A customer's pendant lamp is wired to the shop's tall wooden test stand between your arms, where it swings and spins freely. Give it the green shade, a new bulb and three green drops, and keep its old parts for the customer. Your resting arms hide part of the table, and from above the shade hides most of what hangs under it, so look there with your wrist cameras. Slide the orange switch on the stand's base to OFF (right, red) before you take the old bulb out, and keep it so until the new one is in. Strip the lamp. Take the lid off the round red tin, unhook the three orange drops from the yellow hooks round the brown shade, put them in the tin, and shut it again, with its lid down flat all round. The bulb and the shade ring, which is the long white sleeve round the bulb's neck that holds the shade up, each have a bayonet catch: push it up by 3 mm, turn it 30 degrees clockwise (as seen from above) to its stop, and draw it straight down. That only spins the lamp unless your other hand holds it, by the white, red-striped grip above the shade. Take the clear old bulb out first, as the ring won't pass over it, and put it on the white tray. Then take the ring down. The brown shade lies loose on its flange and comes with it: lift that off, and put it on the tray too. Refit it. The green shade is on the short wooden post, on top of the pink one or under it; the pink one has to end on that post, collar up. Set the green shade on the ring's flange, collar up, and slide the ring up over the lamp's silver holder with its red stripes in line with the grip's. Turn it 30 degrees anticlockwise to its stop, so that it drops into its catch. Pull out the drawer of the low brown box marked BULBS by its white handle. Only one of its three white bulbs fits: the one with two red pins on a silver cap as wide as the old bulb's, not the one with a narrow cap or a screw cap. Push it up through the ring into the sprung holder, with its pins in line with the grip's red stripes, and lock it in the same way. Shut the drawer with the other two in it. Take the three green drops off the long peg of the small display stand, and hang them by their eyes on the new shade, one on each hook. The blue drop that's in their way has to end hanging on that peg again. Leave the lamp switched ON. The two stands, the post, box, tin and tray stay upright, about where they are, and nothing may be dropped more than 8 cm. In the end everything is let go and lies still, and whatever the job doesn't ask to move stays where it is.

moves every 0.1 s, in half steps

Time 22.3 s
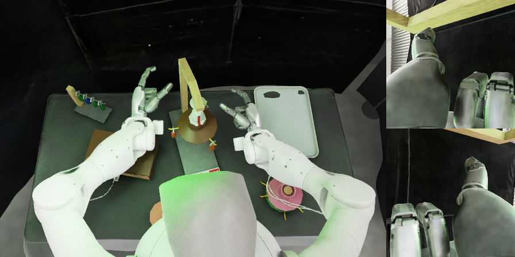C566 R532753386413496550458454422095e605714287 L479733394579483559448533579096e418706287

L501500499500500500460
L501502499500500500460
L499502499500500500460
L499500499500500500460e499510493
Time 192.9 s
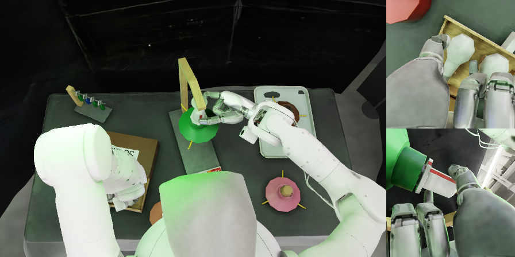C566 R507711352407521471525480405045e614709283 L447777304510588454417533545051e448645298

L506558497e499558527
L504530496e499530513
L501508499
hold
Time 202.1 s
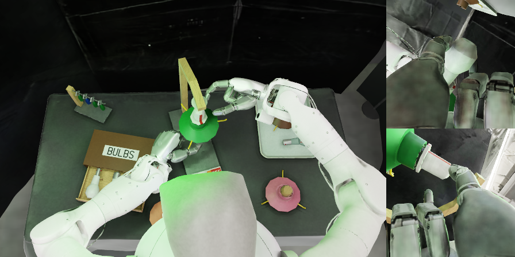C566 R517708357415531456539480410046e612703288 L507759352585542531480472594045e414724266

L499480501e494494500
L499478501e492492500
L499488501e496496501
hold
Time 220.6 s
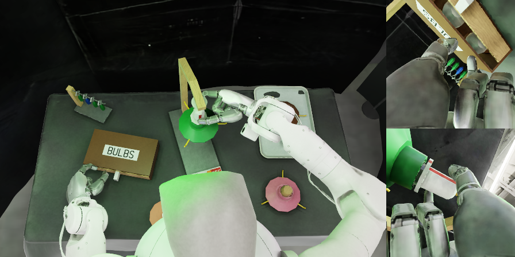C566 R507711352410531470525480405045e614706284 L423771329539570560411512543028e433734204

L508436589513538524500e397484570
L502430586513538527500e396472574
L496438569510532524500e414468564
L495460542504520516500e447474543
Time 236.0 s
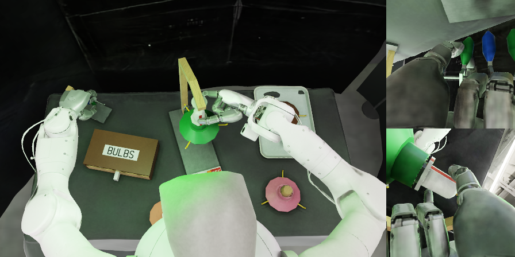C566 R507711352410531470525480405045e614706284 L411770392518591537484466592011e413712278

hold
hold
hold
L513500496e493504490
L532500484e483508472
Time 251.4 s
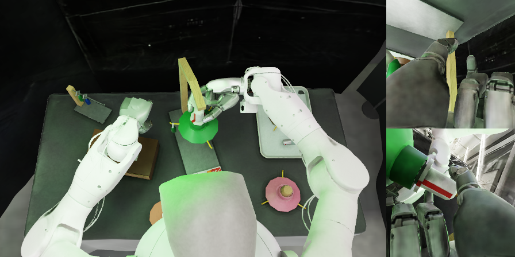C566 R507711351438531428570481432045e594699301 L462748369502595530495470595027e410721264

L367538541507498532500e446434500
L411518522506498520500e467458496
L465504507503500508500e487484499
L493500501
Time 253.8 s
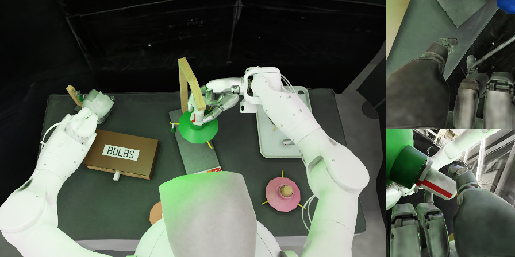C566 R507711351438531428570481432045e594699301 L420768388479589541533466588027e404700276

L445510527500506497500e521500530
L456504522503504500500e519498524
L483500511e509498511
hold
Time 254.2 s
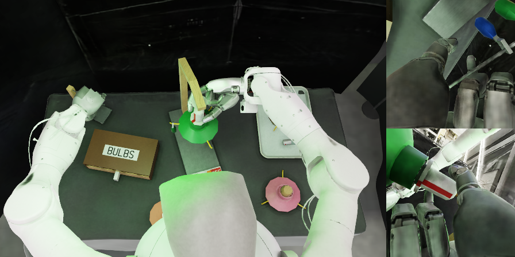C566 R507711351438531428570481432045e594699301 L412769391480588543535466587027e407700280

hold
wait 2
L497500503e504500504
L485502510e513504513
L472506517e526510522
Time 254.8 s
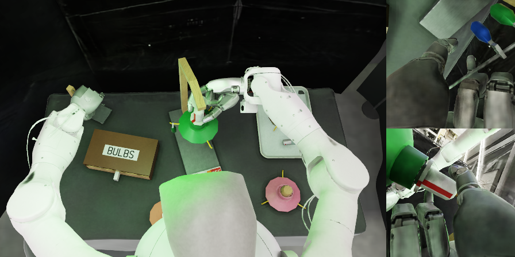C566 R507711351438531428570481432045e594699301 L410770392480588543535466587027e409700282

L466508520e536512529
L469506517e538512529
L475504511e534510525
L486504506e523506517
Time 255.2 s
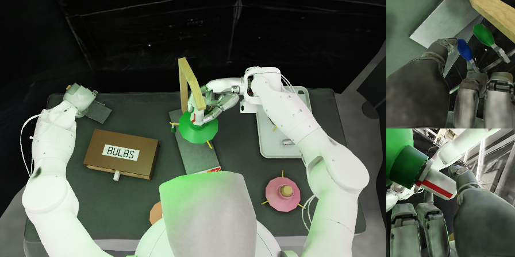C566 R507711351438531428570481432045e594699301 L403771395480588543535466587027e415702287

L496502501e511504508
hold
hold
hold
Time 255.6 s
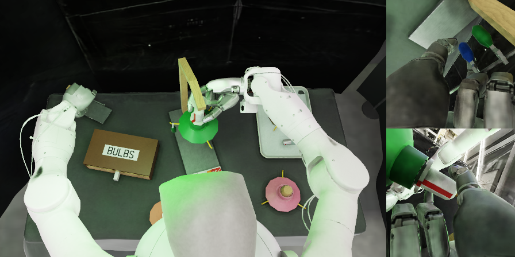C566 R507711351438531428570481432045e594699301 L403771396480588543535465587027e416702287

hold
L500500500500500500478
L500500500500500500478
L500502500497500500494
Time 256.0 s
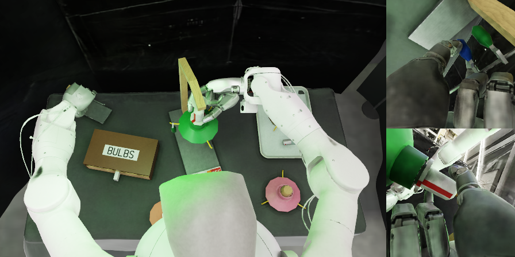C566 R507711351438531428570481432046e594699301 L403771396481588543535465587015e416702287

L500502500499500501495
L500500500500500500495
L499498499
L500494500
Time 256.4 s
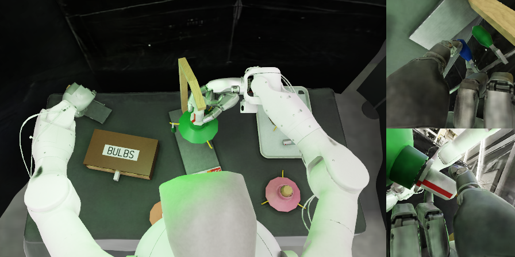C566 R507711351438531428570481432046e594699301 L403771395481588542535466587015e416702287

L500494500
L499494501
hold
hold
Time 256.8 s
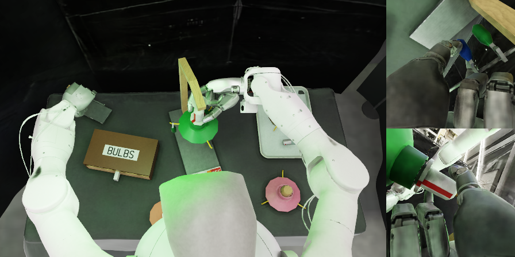C566 R507711351438531428570481432046e594699301 L403770395481589542535466587015e414702286

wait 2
L507500499e493498496
L523500491e476494482
L534500483e464492471
L524500481e472492475
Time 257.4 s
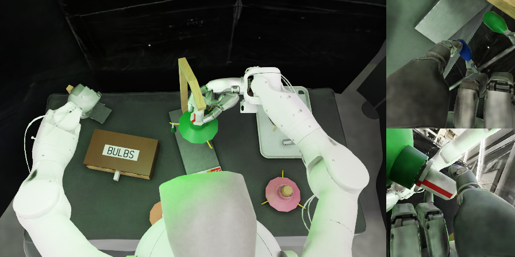C566 R507711351438531428570481432046e594699301 L408770393481588543535466587015e411701283

L508500489e486496489
hold
hold
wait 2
L513500496e494498494
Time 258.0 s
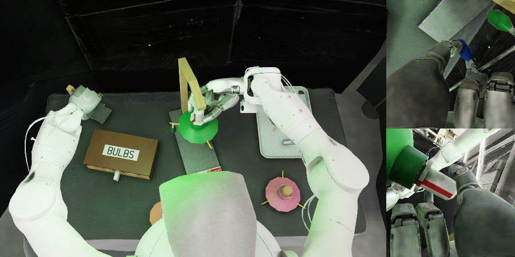C566 R507711351438531428570481432046e594699301 L410770392481588543535466587015e409700281

L537500483e481494482
L538500479e479494479
L515500487e489496489
hold
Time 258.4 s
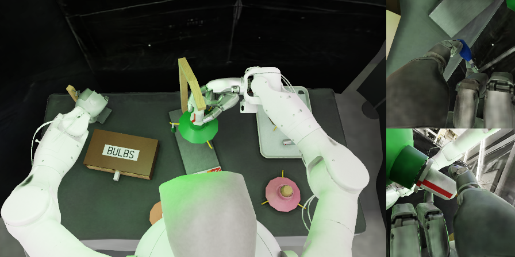C566 R507711351438531428570481432046e594699301 L415770389480588542535466587015e406699279

hold
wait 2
L513500496e496498496
L537500483e487494487
L539500477e486494486
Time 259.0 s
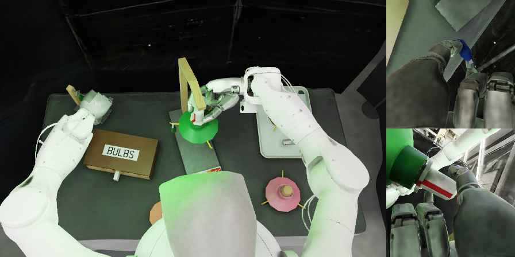C566 R507711351438531428570481432046e594699301 L420770387481588543535466587015e404699277

L515500487e493496493
hold
hold
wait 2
L520478491
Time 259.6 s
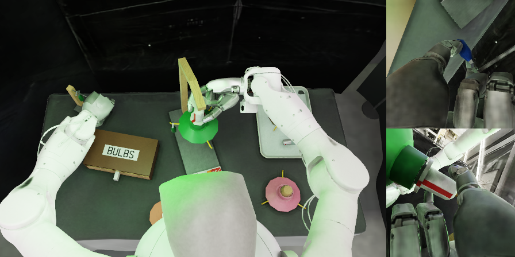C566 R507711351438531428570481432046e594699301 L422769386481588542535466587015e403698276

L538454481
L523468489
L503492497
hold
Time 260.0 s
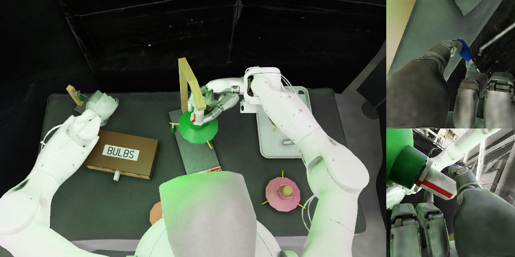C566 R507711351438531428570481432046e594699301 L426764384481588543535466587015e401696274

hold
L500508494496498493490e499506496
L501522479487490473490e497518486
L504532462480482449490e494532472
L501528453477480435490e493538462
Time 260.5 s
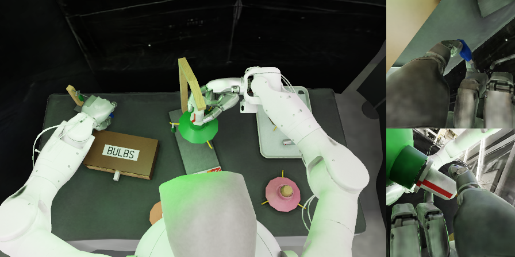C566 R507711351438531428570481432046e594699301 L427768378503595532517468593015e400700270

L494518455481480434490e493536459
L487506465487482445490e494530463
L489500477493488465490e497518475
L496500490497496486490e497506489
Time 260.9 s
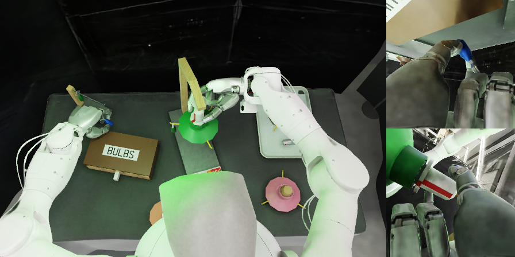C566 R507711351438531428570481432046e594699301 L425769372532591526497474596015e399705264

hold
hold
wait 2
L501500499499496496490e500504497
L504502496494488480490e503514491
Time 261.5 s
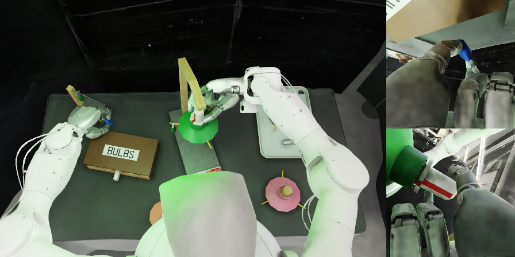C566 R507711351438531428570481432046e594699301 L425769372536590526493475597015e399707263

L508506491488480458490e508530486
L506508486484472442490e514540477
L496508482483466435490e514546469
L481506476483464429490e515546462
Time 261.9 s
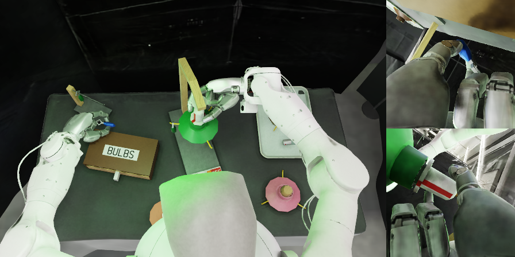C566 R507711351438531428570481432046e594699301 L425769369566569529464496593015e402714258

L466504472487466431490e514542457
L456502471491468438490e514536457
L457500472494474452490e511528463
L472502480497484472490e507516476
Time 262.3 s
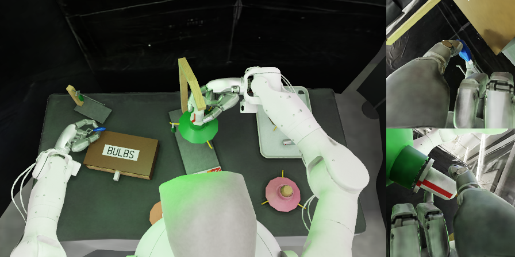C566 R507711351438531428570481432046e594699301 L416768364581541541448519583015e404721250

L489504492500494489490e503506491
hold
hold
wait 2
L499512496e503502500
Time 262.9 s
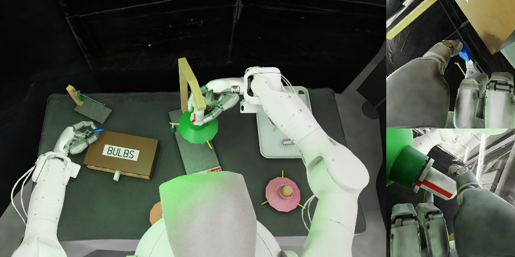C566 R507711351438531428570481432046e594699301 L415769363582538543447521583015e405722249

L494532486e507508501
L493536484e509510503
L499520493e504506501
hold
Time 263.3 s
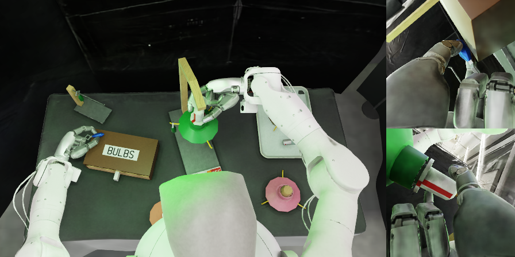C566 R507711351438531428570481432046e594699301 L415774361582538543447521583015e406723250

hold
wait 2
L500500500500500500518
L500500500499500501518
L500500500500500500514
